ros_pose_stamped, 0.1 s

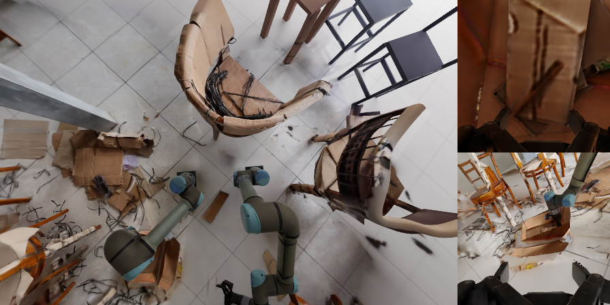R -621 65 522, -12 83 -54, 92 -11 -38, 88. L -511 665 33, 0 0 -100, 19 98 0, 83. Camera 118 -27 1323, 9 -5 -99, -7 -100 4
right_pose: {position: {x: -0.6212, y: 0.0649, z: 0.5220}, orientation: {x: -0.712, y: -0.515, z: -0.219, w: 0.424}}
right_gripper: {position: 0.0876}
left_pose: {position: {x: -0.5106, y: 0.6645, z: 0.0331}, orientation: {x: -0.096, y: -0.995, z: 0.002, w: 0.000}}
left_gripper: {position: 0.0833}

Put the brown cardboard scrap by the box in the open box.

right_pose: {position: {x: -0.6213, y: 0.0648, z: 0.5221}, orientation: {x: -0.712, y: -0.515, z: -0.220, w: 0.424}}
left_gripper: {position: 0.0726}
